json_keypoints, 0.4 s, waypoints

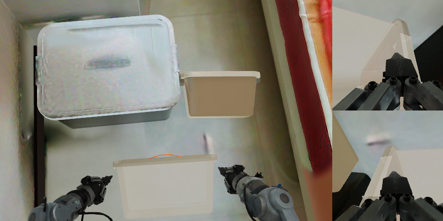R 281 -195 135, 47 28 -83, -87 28 -40, 0. L 292 168 135, 42 -46 -79, 87 44 21, 0. Camera 147 0 1337, 28 -3 -96, -11 -99 0
{"right": {"points": [224.6, -229.2, 235.1, 290.0, -198.1, 138.9, 272.5, -192.5, 130.9]}, "left": {"points": [241.7, 222.4, 228.9, 300.7, 172.2, 136.7, 283.2, 163.4, 132.5]}}

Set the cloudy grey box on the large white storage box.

{"right": {"points": [236.3, -229.7, 232.1, 300.1, -194.5, 136.3, 282.4, -189.5, 128.4]}, "left": {"points": [257.0, 221.1, 227.2, 314.5, 168.7, 135.2, 296.5, 161.5, 130.2]}}
